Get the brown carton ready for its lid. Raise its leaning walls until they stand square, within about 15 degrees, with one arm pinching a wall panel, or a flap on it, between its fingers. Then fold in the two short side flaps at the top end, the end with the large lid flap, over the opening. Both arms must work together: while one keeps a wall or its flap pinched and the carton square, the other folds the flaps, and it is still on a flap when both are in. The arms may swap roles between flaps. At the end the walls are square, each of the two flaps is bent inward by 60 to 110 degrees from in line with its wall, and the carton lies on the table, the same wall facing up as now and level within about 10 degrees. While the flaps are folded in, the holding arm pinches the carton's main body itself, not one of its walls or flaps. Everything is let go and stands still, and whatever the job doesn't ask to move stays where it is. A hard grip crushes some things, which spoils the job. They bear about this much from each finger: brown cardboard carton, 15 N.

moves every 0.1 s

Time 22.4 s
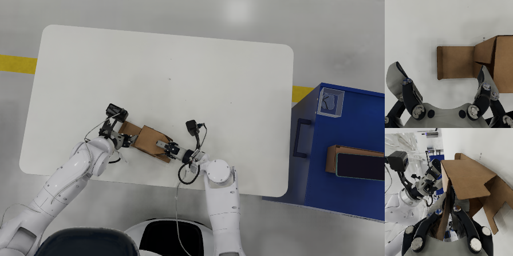C580 R469812293414524545521597489004e528772191 L439819308524583549589500455117e375759214

R500500500500500500529 L493498502
R500501500500500500529 L485495505
R504497498501500501520 L475486504
R509495495501500501505 L473479502
R524492489 L474475497
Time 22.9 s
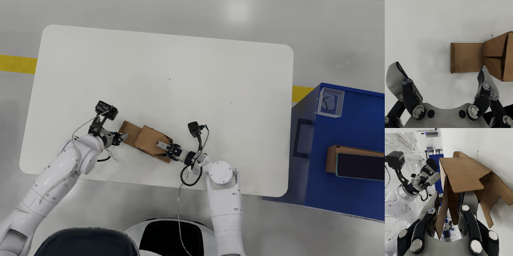C580 R472812291414524544521597488032e530772189 L430813308524584549589500455117e369757213

R535489483 L477475493
R542485481 L480473490
R543481480 L481472489
R539475482 L485476490
R534472484 L488481492
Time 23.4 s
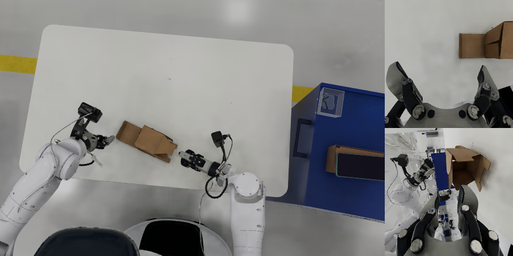C580 R491804281414524544521597488032e539771178 L422801304524584549589500455117e360752209

R519482492 L494490495
R506493498 L497497498
R499498500
R499498500
R499498500
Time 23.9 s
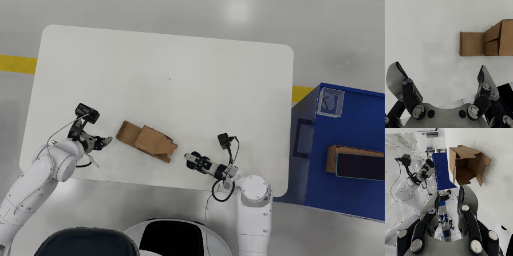C580 R495801280414525545522597488032e542770175 L421800303524583549589501455117e359752208

R499498501
R499498501
R499498501
hold
hold
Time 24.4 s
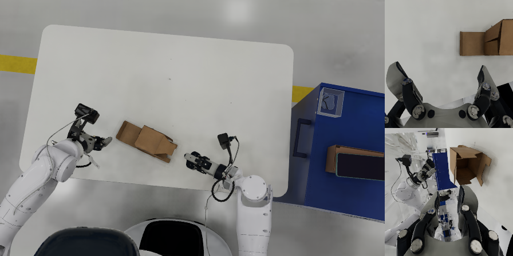C580 R495801280414524545521597489032e541770175 L420800303524583549589500455117e359751208

hold
hold
hold
hold
hold
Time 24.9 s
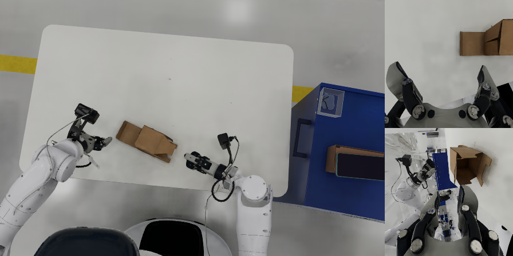C580 R495801280414524545521597489032e541770175 L420799303524583549589500455117e359751208

done
